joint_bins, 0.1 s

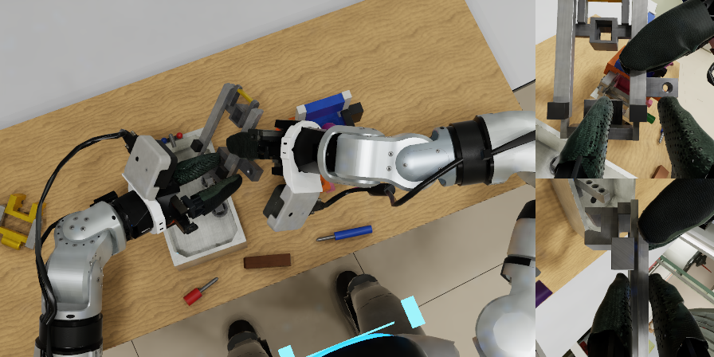R joints -81 -58 72 -25 -17 13 41, 323 13 203, 54 57 -62, 7 71 70, 12. L joints -48 59 -24 -1 -64 51 -49, 303 47 184, 18 -93 -31, -89 -29 36, 33. Camera 85 78 951, 24 -10 -97, -38 -92 0

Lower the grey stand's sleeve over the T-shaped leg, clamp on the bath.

128 128 128 128 128 128 128 0 128 128 128 128 128 128 128 118
